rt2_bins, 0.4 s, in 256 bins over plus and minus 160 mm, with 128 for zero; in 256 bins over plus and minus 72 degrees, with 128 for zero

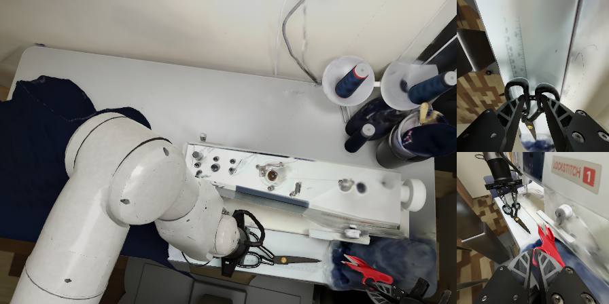R 155 -340 103, 40 66 -64, 85 -52 0, 6. L 205 -64 30, -2 -33 -94, 100 -6 0, 28. Camera 164 -26 985, 28 4 -96, 14 -99 0

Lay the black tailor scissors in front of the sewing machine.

0 128 128 128 128 128 128 255 128 128 122 128 128 129 131
